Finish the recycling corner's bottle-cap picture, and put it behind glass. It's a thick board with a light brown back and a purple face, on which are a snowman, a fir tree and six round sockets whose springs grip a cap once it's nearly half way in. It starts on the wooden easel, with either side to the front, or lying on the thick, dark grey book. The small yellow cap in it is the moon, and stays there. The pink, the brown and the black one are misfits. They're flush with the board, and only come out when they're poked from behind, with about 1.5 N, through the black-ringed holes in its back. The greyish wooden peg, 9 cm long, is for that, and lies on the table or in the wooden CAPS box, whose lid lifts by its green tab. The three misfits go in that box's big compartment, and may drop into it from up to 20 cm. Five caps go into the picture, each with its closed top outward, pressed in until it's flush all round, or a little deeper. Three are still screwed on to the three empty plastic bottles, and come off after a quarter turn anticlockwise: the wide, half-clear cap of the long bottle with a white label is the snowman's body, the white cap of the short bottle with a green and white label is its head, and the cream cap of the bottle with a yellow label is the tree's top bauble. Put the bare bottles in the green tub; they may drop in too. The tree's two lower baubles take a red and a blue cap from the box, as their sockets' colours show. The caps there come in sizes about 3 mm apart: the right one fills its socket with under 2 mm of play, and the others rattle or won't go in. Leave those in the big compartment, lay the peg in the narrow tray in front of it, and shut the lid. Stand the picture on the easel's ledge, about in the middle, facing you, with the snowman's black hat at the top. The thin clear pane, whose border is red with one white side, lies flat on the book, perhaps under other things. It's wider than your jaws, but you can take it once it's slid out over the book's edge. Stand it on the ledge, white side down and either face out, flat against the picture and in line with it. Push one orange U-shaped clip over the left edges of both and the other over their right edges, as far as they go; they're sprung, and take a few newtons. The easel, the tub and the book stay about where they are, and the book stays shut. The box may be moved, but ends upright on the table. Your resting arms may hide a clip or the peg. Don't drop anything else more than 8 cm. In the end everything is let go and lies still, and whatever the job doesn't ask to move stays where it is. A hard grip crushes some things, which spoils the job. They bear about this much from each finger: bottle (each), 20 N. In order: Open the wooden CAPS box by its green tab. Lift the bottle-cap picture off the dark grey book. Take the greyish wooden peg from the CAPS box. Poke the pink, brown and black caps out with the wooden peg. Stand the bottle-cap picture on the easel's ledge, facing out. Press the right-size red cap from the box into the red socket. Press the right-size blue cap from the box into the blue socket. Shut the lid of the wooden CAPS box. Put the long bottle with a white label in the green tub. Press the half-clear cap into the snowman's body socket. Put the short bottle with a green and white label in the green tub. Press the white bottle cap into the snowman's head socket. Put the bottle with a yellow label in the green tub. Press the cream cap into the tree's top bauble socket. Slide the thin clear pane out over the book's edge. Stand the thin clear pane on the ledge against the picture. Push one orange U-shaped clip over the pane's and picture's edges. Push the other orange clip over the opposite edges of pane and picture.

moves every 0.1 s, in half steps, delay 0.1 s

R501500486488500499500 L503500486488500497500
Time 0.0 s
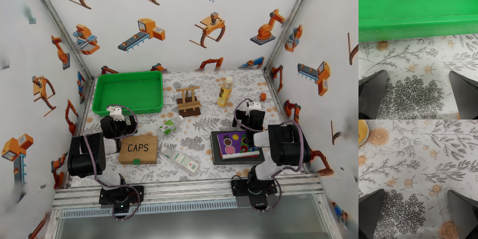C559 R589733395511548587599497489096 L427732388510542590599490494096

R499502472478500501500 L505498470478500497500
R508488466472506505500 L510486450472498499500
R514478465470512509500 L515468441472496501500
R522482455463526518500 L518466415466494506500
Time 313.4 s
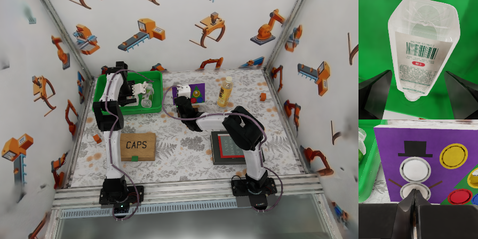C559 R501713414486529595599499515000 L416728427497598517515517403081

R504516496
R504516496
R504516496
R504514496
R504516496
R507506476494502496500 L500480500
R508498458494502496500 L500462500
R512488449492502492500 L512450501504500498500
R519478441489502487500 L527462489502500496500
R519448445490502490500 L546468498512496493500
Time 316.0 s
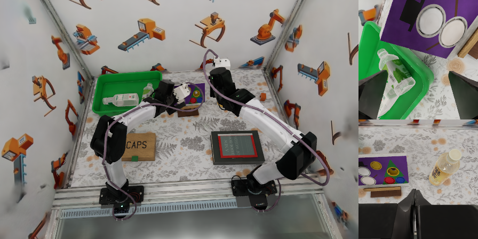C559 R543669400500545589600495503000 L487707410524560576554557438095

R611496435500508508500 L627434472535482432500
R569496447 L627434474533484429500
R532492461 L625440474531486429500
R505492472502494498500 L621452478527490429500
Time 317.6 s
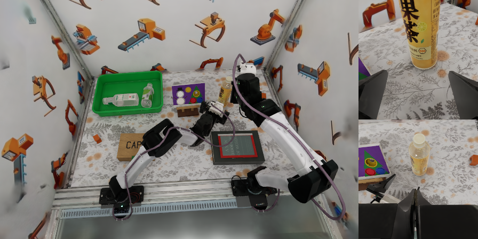C559 R560668391502546589600500498000 L550721406546498589588509454095

L528486539511500476500
L517472531511500480500
L509470518509500482500
L499484512507500488500
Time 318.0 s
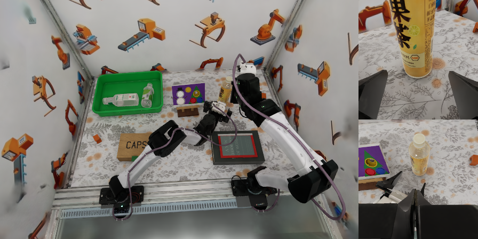C559 R560668391502546589600500498000 L555722410546492588589505454095

L496492510504500490500
L496492510504500490500
L498492510504500490500
L498490508504500490500
L500490504504500492500
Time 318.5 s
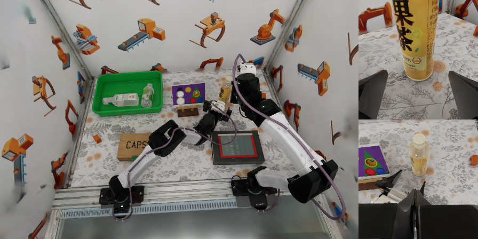C559 R560668391502546589600500498000 L555722411545491589589503455095

L502490498504502494500
L504492498
L504496498
L504502498
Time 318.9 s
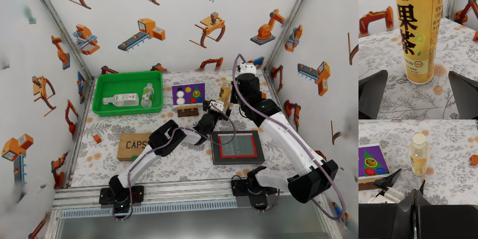C559 R560668391502546589600500498000 L555720411545487589589501455095

L502504498
L502504498
hold
hold
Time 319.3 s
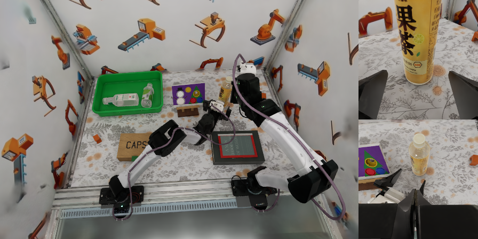C559 R560668391502546589600500498000 L555720411545487588589501455095

L508504510498500502500
L513506521498500504500
L517504531
L514512537494500508500
L510520535492500510500
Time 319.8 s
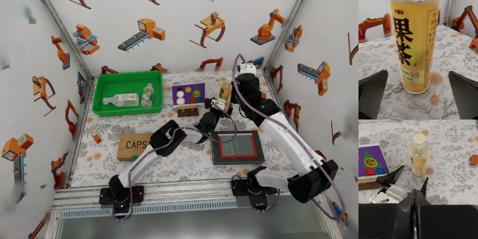C559 R560668391502546589600500498000 L558717414545483588589499454095

L511526531491500512500
L511530527491500512500
L513530525491500512500
L513530525489500512500
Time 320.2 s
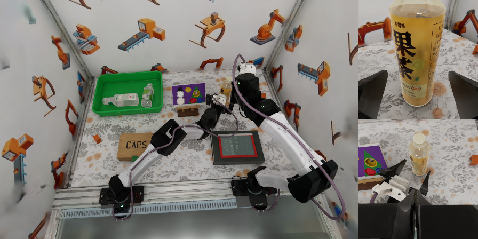C559 R560668391502546589600500498000 L560716419545483588589499455095

L511528527489500512500
L509528526489500512500
L507528526491500512500
L507530520491500512500
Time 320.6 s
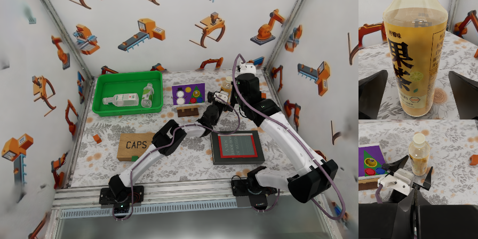C559 R560668391502546589600500498000 L562716423545483588589499455095

L505530518491500512500
L505528516492500510500
L505522516492500510500
L505520518494500508500
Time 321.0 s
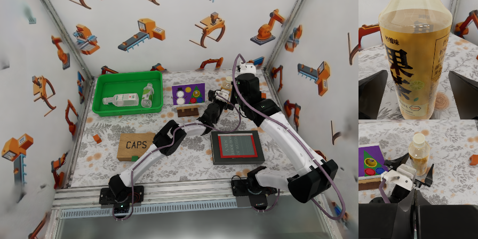C559 R560668391502546589600500498000 L563716425545483588589500454095

L503522512492500508500
L500524508492500510500
L498530504492500510500
L498526504492500510500
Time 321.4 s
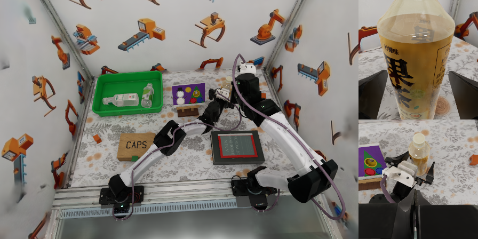C559 R560668391502546589600500498000 L564716427545483588589499454095

L498524504494498508500
L498524504494498508500
L498520504494498508500
L498514504496498506500
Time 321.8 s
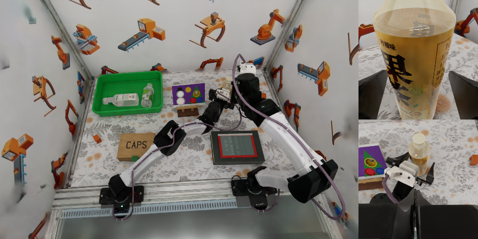C559 R560668391502546589600500498000 L564717427545486588589500454095

L498506502
hold
hold
hold
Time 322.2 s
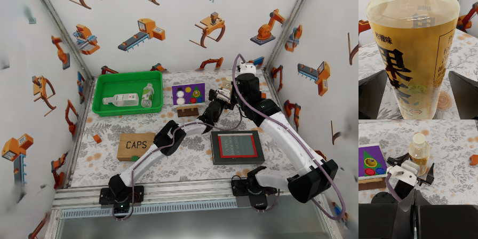C559 R560668391502546589600500498000 L564719427546488588589502454095

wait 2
L498498500500500498495
L500498500500500498495
L500498500500500500495
L500498500500500500495
L500498500500500500495
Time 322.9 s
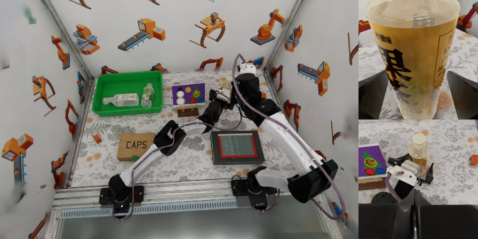C559 R560668391502546589600500498000 L564719427546488588589502454089

L500498500500500500495
L500498500500500500495
L500498500500500500495
L500498500500500500495
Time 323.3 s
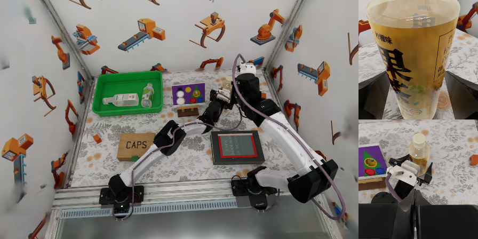C559 R560668391502546589600500498000 L564719427546488588589502454081

L500498500500500500495
L500498500500500500495
L500498500500500500495
L500498500500500500495
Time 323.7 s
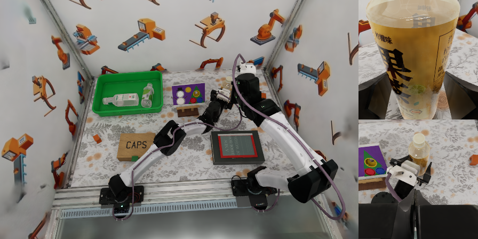C559 R560668391502546589600500498000 L564719427546488588589502454074

L500498500500500500495
L500498500500500500495
L500498500500500500495
L500498500500500500495
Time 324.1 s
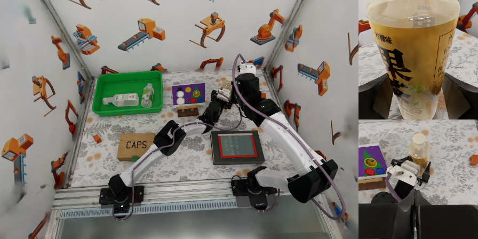C559 R560668391502546589600500498000 L564719427546488588589502454067

L500498500500500500495
L500498500500500500495
L500498500500500500495
hold
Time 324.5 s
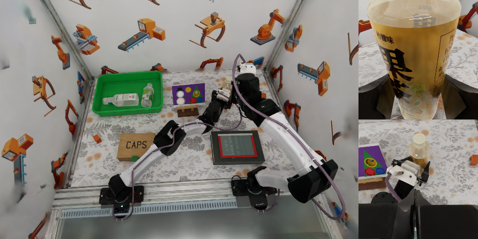C559 R560668391502546589600500498000 L564719427546488588589502454062

hold
L500498500500500498508
hold
hold
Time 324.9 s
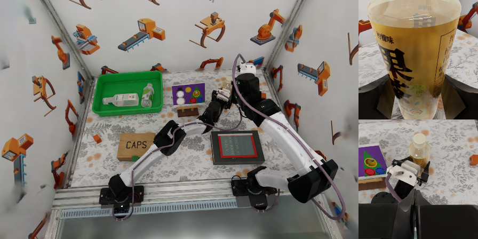C559 R560668391502546589600500498000 L564719427546488588589502454061

hold
R475492487497508530540
R449488474493516560540
R424474460490520584532 L500480500
R412468450483522597509 L500460500500500500500
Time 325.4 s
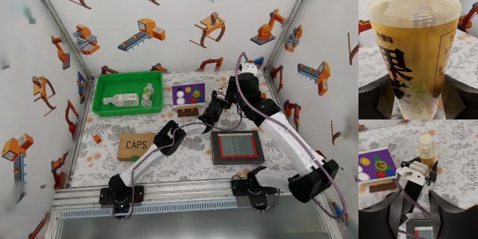C559 R556666390498545589599515495041 L564719427546488588589502454061

R408464446479522601505 L502438502504504502500
R404460444475520603500 L504414504506508504500
R402464445469518603500 L510378508518516509500
R402466445463516600500 L516342511531526513500
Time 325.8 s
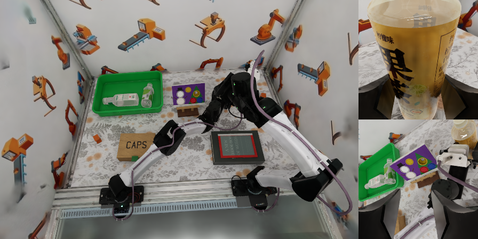C559 R542657384484544588580559485048 L564719428547490588588503453061

R402474449462512588500 L511304515547532514500
R402480451460506578500 L505282512555536515500
R417496468465502556500 L480274509566534511500
R433510487472500541500 L460274506570530507500
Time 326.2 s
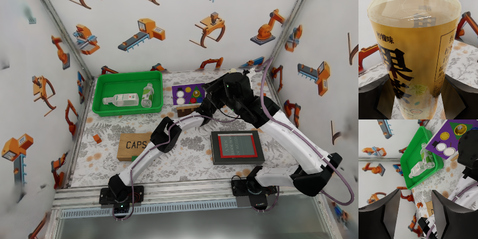C559 R527650378468544584547584474048 L564703432558483579581516444061

R460518498479502523500 L424290500574524505500
R476516501485500513500 L396306493578520504500
R486510501492498510500 L377342482574516505500
R488506499494496506500 L367362472572512505500
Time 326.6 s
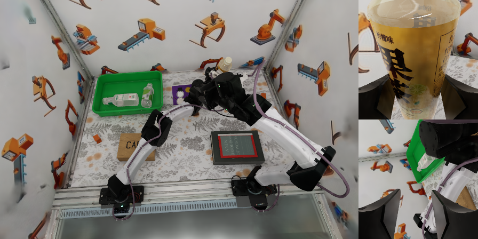C559 R521653378464548580538586465048 L552683438567468567574534442061

R490504500496496506500 L364384454568510511500
R490504498496496504500 L367396440565508513500
R492502496496496504500 L375410422561504521500
R492502496496498504500 L380420414561502527500
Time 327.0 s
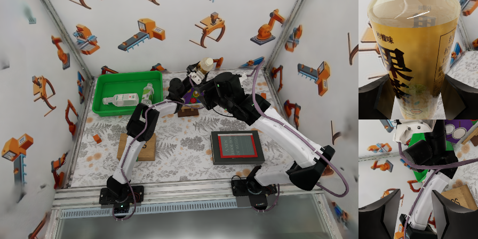C559 R520653378463548580537586465048 L528679438572463559569550448061

R492502496496498504500 L388436401555496533500
R494502496 L393444393552494536500
L411456388548492538500
L427462387544492540500
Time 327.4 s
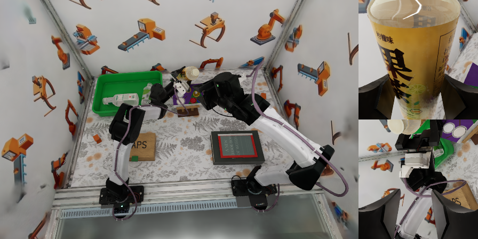C559 R520653378463549579536586464048 L509678427577468556559568457061

L449470394536494534500
L464480402529498529500
L481484435521500521500
L490488463515500513500
